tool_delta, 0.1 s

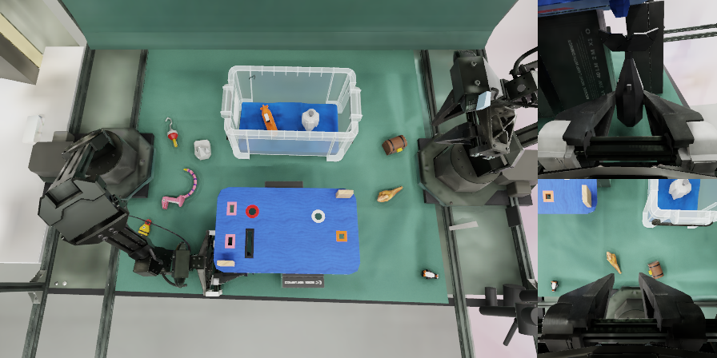R 304 562 268, -42 91 1, 2 0 100, 30. L -65 821 48, 100 -7 -2, -1 10 -100, 29. Camera 873, -1 95 30, 100 1 0

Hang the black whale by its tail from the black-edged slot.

R500500500 L503482504502500500471
